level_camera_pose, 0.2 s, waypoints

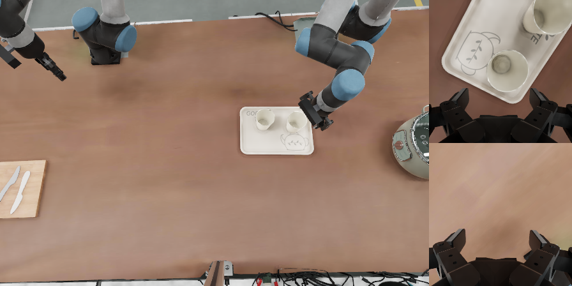R -579 726 521, -2 100 -2, -76 0 65, 85. L 327 914 419, -7 99 11, -50 -13 86, 85. Camera 1053, -4 94 33, 100 4 0
R355682380498600498424500565085 L582728355493599511450487586085

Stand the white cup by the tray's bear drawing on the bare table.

L581730355493599512451486586085
